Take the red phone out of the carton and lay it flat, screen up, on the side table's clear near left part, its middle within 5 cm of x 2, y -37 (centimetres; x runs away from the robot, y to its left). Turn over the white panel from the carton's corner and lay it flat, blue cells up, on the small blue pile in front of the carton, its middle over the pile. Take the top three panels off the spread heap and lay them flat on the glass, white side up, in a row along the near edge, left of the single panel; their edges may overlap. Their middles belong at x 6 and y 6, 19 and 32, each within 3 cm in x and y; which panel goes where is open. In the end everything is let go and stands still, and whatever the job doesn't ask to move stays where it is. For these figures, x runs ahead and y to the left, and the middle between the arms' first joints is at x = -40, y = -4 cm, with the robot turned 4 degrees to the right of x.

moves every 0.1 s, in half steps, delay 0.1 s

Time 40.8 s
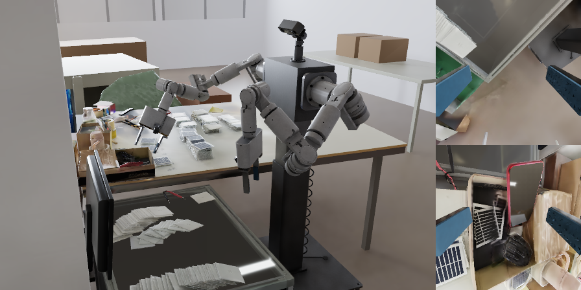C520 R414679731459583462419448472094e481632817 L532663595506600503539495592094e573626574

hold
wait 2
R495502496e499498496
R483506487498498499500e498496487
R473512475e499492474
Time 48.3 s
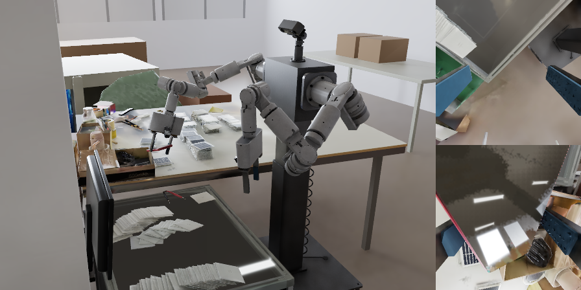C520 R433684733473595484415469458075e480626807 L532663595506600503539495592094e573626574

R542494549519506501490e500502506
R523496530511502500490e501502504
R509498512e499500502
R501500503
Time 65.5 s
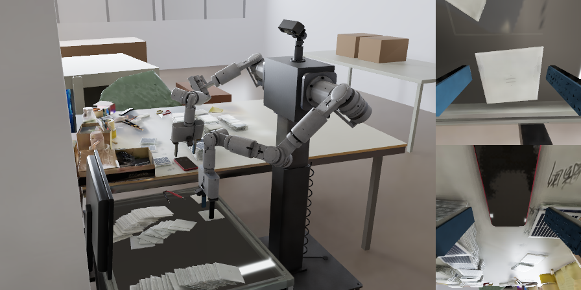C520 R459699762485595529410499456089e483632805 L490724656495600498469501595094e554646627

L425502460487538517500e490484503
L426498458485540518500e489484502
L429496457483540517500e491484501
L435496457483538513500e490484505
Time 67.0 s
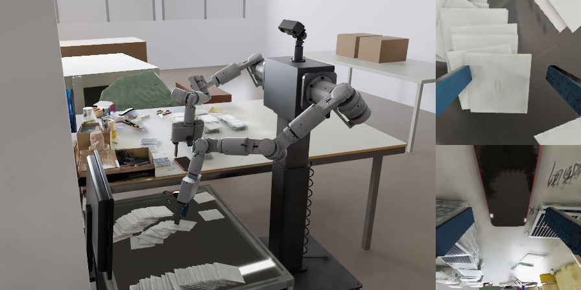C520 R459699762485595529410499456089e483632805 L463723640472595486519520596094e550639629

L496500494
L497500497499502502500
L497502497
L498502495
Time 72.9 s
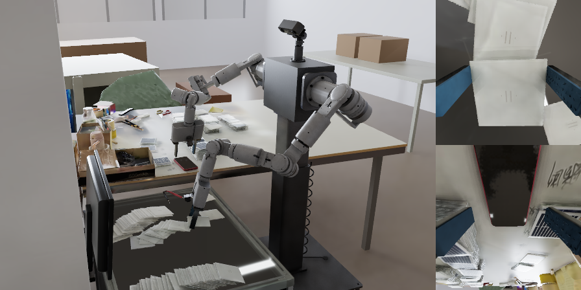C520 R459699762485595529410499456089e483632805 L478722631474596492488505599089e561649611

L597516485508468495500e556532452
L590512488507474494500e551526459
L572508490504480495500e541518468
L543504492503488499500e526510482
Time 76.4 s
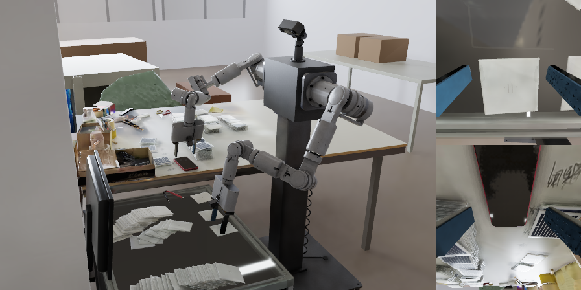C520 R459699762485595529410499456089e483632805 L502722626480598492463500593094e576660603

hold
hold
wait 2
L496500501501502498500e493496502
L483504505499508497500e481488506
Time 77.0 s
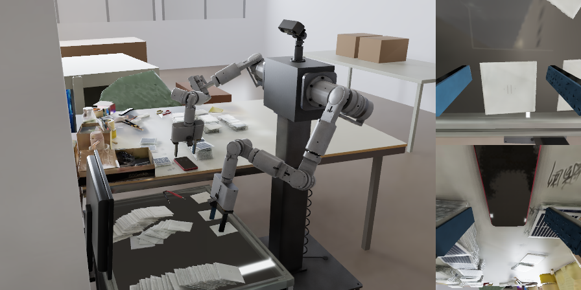C520 R459699762485595529410499456089e483632805 L501722626480598492463500593094e575660604

L468508507498516495500e469478510
L455508507498522493500e455468513
L444504507500526494500e448458515
L440502508500528494500e444450518
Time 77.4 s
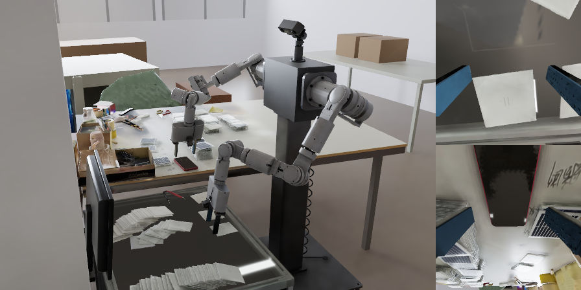C520 R459699762485595529410499456089e483632805 L495724627484598493476503597094e569655607

L438498505500526494500e441444521
L439492503499526496500e443440522
L442486500501524498500e449440522
L449486494501520498500e456444520
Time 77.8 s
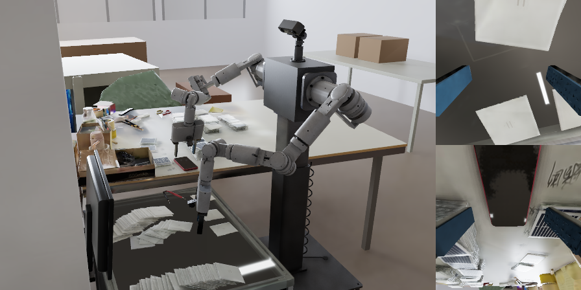C520 R459699762485595529410499456089e483632805 L482724628487599496497503600094e557644611

L458484493501514498500e465450521
L467484496500510500500e475462516
L482490498499506502500e487478506
L494496500e496494499
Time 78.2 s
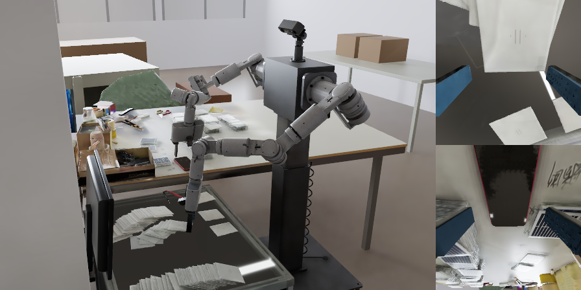C520 R459699762485595529410499456089e483632805 L474721627488599498507503600094e550635615

hold
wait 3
L500502500
L500506500
L500506500
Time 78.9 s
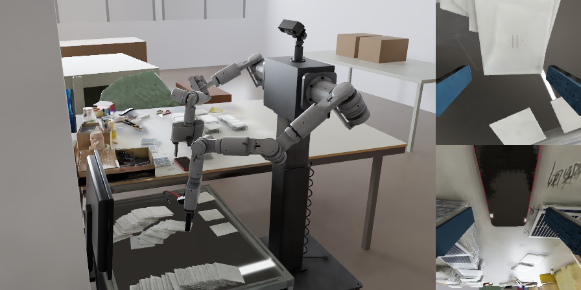C520 R459699762485595529410499456089e483632805 L474721627487599498508503600094e550634615

L502506501
L502504501
L502504501502500501500
L502506501
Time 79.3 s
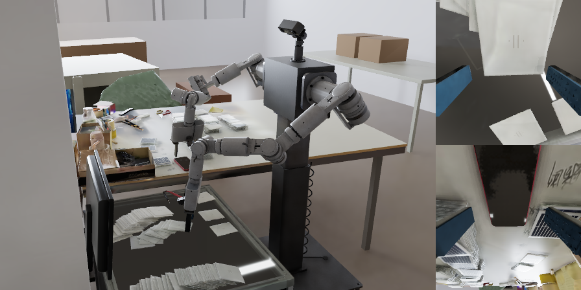C520 R459699762485595529410499456089e483632805 L474722628487599498508503600094e550634615

L502506501
L500504500
L500506500
L501506503
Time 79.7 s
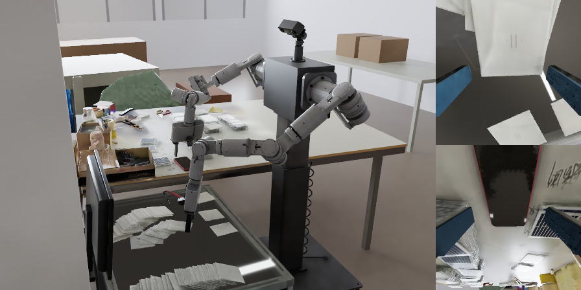C520 R459699762485595529410499456089e483632805 L474722628486599499508502600094e550635615

L501504503
L500504500
hold
hold
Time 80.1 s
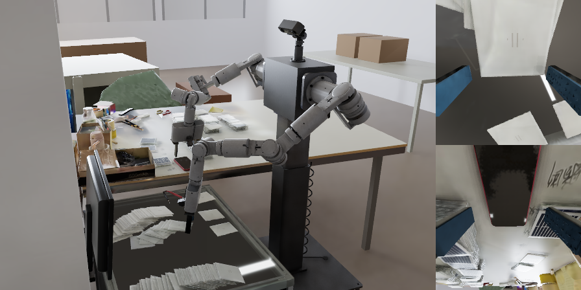C520 R459699762485595529410499456089e483632805 L474723627487599499507502600094e550636615

Le502508505
Le502508505
hold
hold
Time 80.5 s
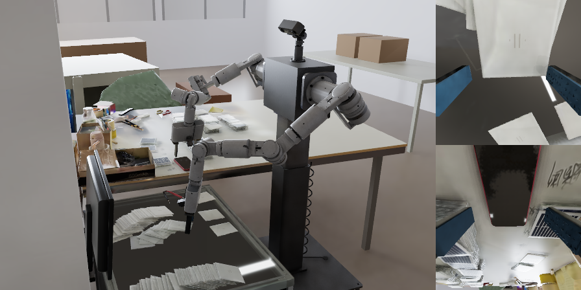C520 R459699762485595529410499456089e483632805 L474724627486599498507503600094e551636615

hold
hold
L501504503
L502506507
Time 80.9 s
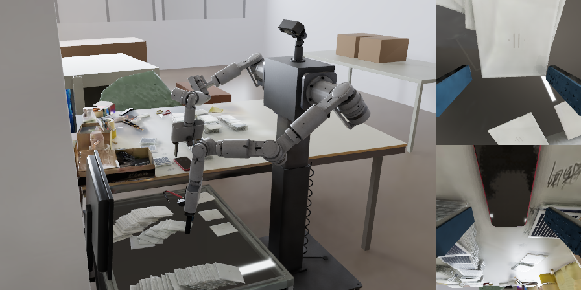C520 R459699762485595529410499456089e483632805 L474724627486599498507503600094e551636615

L502506507503500499500
L501506504
L501506504
L500504506
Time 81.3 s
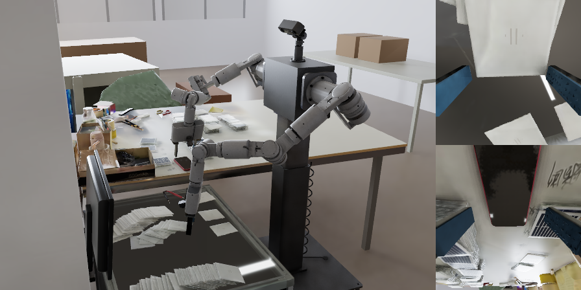C520 R459699762485595529410499456089e483632805 L474725628487599499507502600094e551637616

L501504504
L501504504
L501502504
L501502504
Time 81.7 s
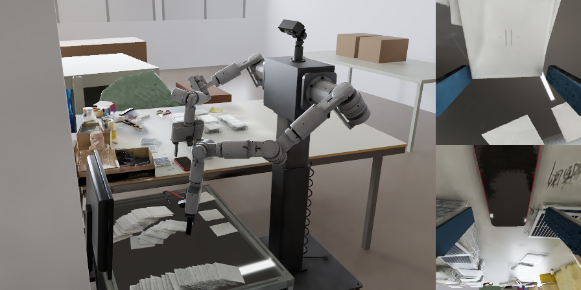C520 R459699762485595529410499456089e483632805 L474726629487599500508501600094e551637617

L499504502
L499504502
L501502504
L501502504
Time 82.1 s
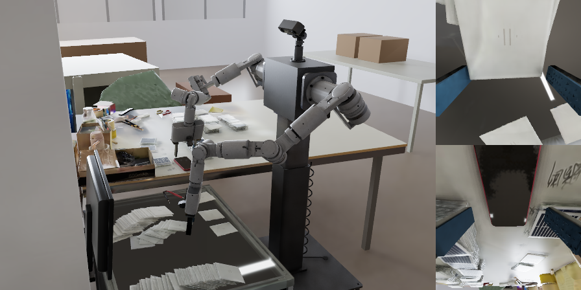C520 R459699762485595529410499456089e483632805 L474726630487599500507501600094e551637617

L499504502
L499504502
L500504500
L500504500
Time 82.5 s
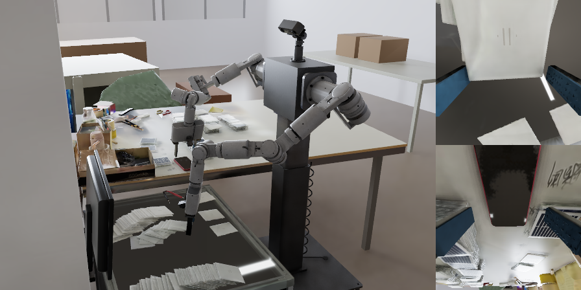C520 R459699762485595529410499456089e483632805 L474727630487599500507501600094e550637618

L499502502
L501502503
hold
hold
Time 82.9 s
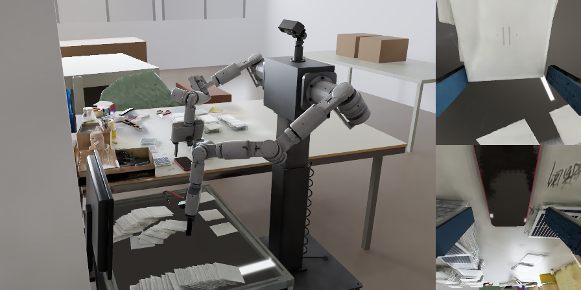C520 R459699762485595529410499456089e483632805 L474728631487599500507501600094e550637618

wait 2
L500500500500500500495
L501500498500500500495
L500500500500500500493
L500500500500500500493
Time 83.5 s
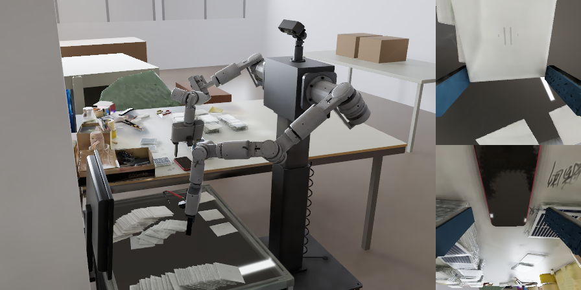C520 R459699762485595529410499456089e483632805 L474728631487599500508501600090e550637618

L500500500500500500493
L500500500500500500495
L498500499500500500495
L500492500500500500507
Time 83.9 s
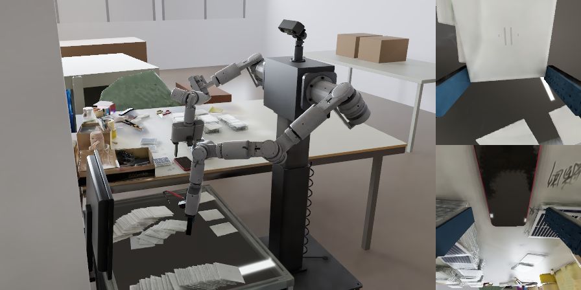C520 R459699762485595529410499456089e483632805 L474728631487599500508501600089e551637618

L502484501
L504478501
L506474500
L506472502
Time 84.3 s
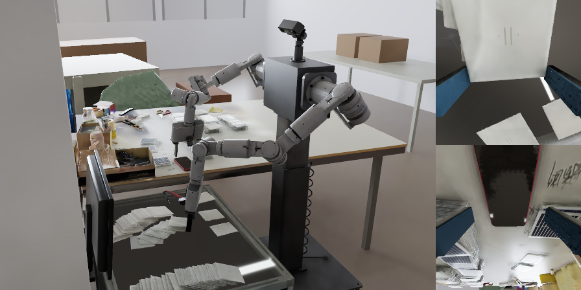C520 R459699762485595529410499456089e483632805 L474724632486599500508501600089e551637617

L506474502
L504476501
L503488499
hold
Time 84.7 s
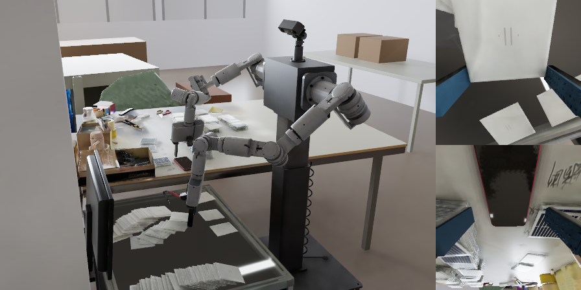C520 R459699762485595529410499456089e483632805 L476719633487599500508501600089e552638615

hold
hold
L502500494500498500500e504502495
L509504482499494502500e512510479
L521510465501488503500e523516460
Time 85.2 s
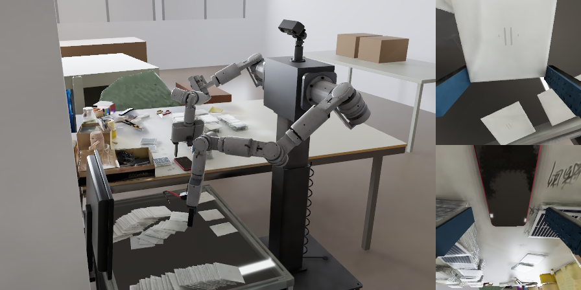C520 R459699762485595529410499456089e483632805 L476718631486599500507501600089e553638613

L536516449502482501500e536522443
L550520439500478500500e546524432
L566520437500476500500e559524421
L583522437501476498500e568520414
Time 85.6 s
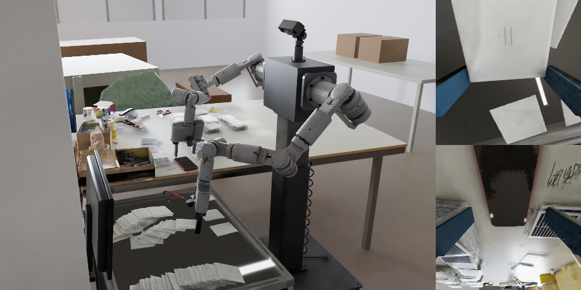C520 R459699762485595529410499456089e483632805 L484721621485599499492500600089e561642601

L599520440501478496500e577514413
L611518447502478494500e580508416
L616516455503480492500e579500423
L617510466502482490500e574492431
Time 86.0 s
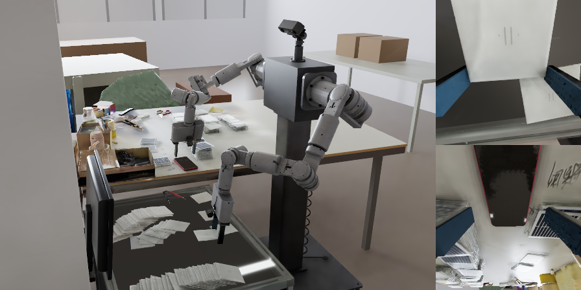C520 R459699762485595529410499456089e483632805 L505725610488599498475499597089e576645584

L611506475502484490500e566488443
L596502482501488492500e558488453
L574502489500492494500e544488467
L544500495e526492482
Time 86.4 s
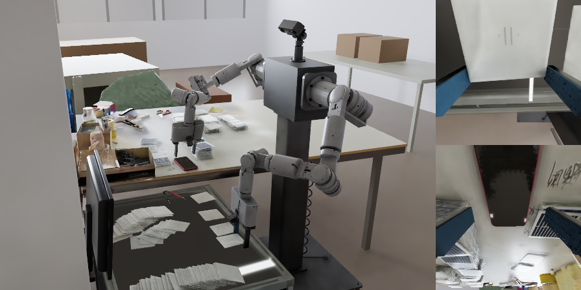C520 R459699762485595529410499456089e483632805 L526726606494600498464500593089e588643573

L518500496e511496493
L503500499
hold
hold
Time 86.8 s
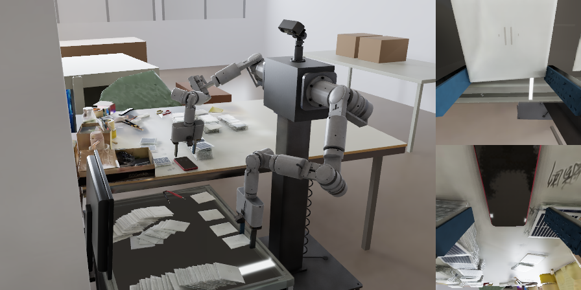C520 R459699762485595529410499456089e483632805 L531726605496600498464500593089e591642571

hold
L500502500
L501504498
L500506500e511530517
L500506500e513540524
L503508503
L502504501
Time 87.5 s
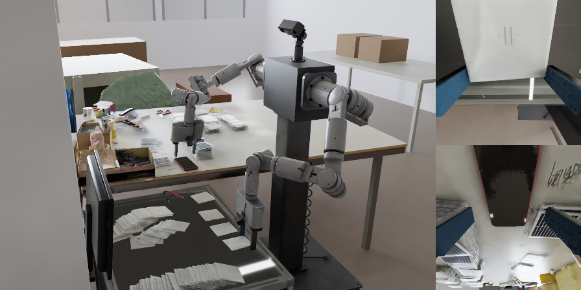C520 R459699762485595529410499456089e483632805 L531727604496600498463500593089e593647573

L500504500e506524517
Le507530522
L501504503
hold
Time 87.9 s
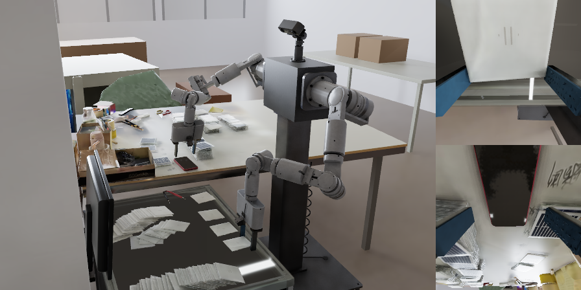C520 R459699762485595529410499456089e483632805 L531728604496600498463500593089e594650576

hold
hold
L500500500501500498514
L500500500501500498506
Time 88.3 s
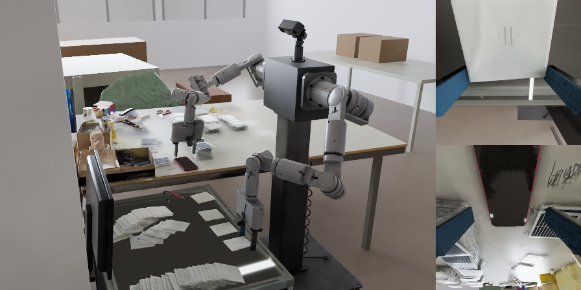C520 R459699762485595529410499456089e483632805 L531728604496600498463500593090e595651576

hold
hold
hold
hold
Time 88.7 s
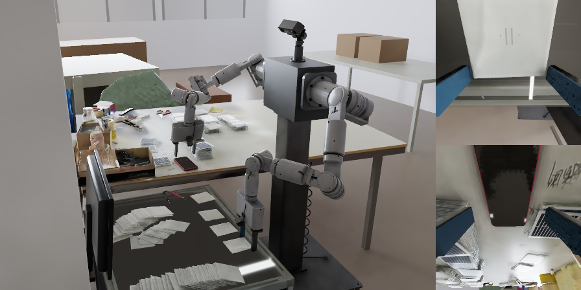C520 R459699762485595529410499456089e483632805 L531728604497600498463501593094e594651576

L500488500
L500478500
L497472501
L498472499e499502504
L496472499e499504504
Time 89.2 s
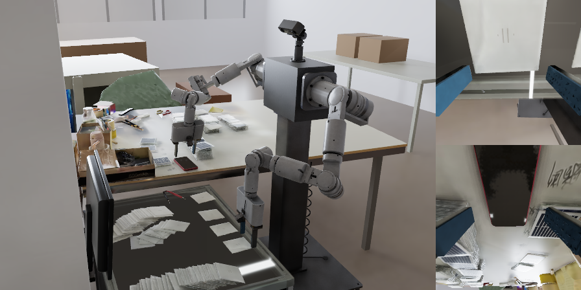C520 R459699762485595529410499456089e483632805 L531724605497600498463501593094e593650576

L498472499
L498472499
L496476499
L498488499
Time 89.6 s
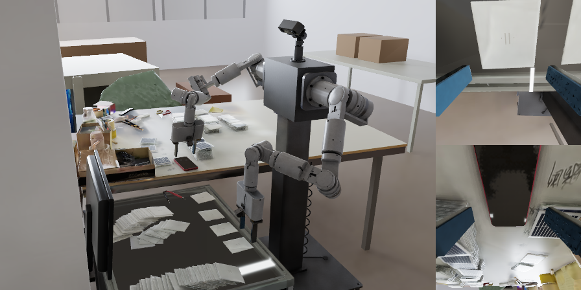C520 R459699762485595529410499456089e483632805 L531718605497600498464500593094e592649576

hold
hold
hold
hold
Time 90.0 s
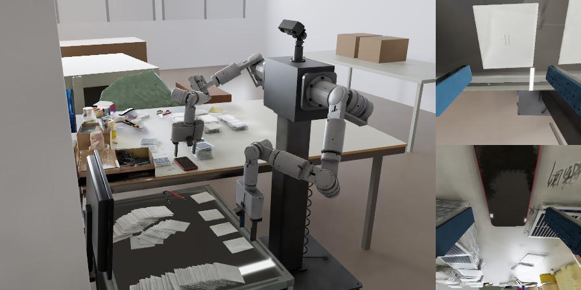C520 R459699762485595529410499456089e483632805 L531717605497600498464500593094e592648575

hold
hold
hold
hold
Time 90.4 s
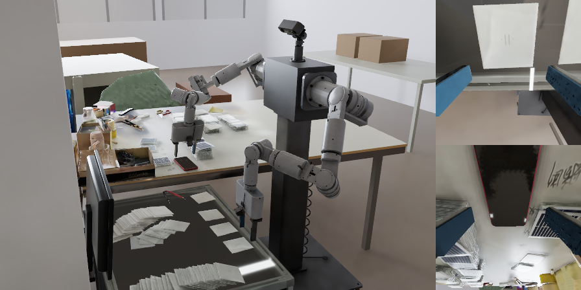C520 R459699762485595529410499456089e483632805 L531717605497600498464500593094e592648575

hold
hold
hold
hold
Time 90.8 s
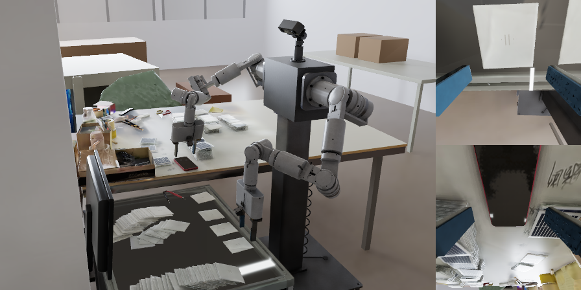C520 R459699762485595529410499456089e483632805 L531717605497600498464500593094e592648575

hold
hold
hold
hold
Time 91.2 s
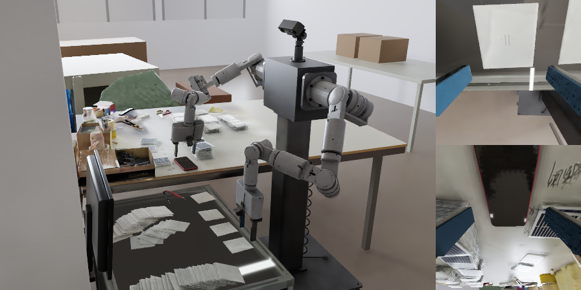C520 R459699762485595529410499456089e483632805 L531717605497600498464500593094e592648575

done
